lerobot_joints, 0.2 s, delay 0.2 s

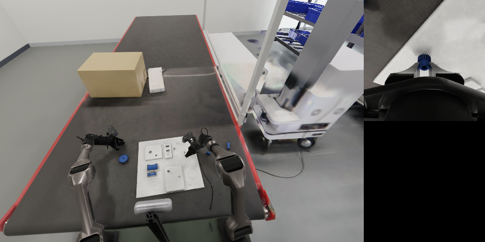R joints 11 121 -82 23 37 -48, 457 -154 41, 27 26 -92, -70 71 0, 14. L joints 16 151 -127 -47 65 90, 576 315 32, 40 -58 -71, 82 57 1, 17. Camera -122 -68 925, 69 -4 -72, -8 -100 -2
{"right_j1.pos": 11.4, "right_j2.pos": 121.4, "right_j3.pos": -81.5, "right_j4.pos": 22.6, "right_j5.pos": 37.0, "right_j6.pos": -48.4, "right_grip.pos": 16, "left_j1.pos": 15.9, "left_j2.pos": 151.4, "left_j3.pos": -126.8, "left_j4.pos": -47.2, "left_j5.pos": 64.7, "left_j6.pos": 89.9, "left_grip.pos": 19}

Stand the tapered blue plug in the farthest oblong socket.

{"right_j1.pos": 11.6, "right_j2.pos": 122.1, "right_j3.pos": -81.4, "right_j4.pos": 22.4, "right_j5.pos": 35.1, "right_j6.pos": -48.2, "right_grip.pos": 0, "left_j1.pos": 15.9, "left_j2.pos": 151.4, "left_j3.pos": -126.8, "left_j4.pos": -47.2, "left_j5.pos": 64.7, "left_j6.pos": 89.9, "left_grip.pos": 0}
